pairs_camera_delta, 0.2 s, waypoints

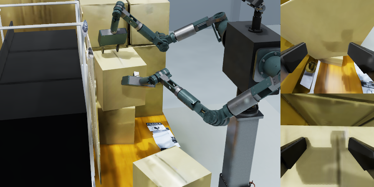R -175 -249 2294, -18 58 79, 94 -14 32, 80. L -53 -55 2116, -41 3 91, 91 9 40, 80. Camera 1354, 0 -89 -45

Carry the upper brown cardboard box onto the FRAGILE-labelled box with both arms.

R: position x=-4 y=+2 z=+7 rotation rx=-0.9 ry=+1.5 rz=-1.6 | L: position x=+0 y=+0 z=+0
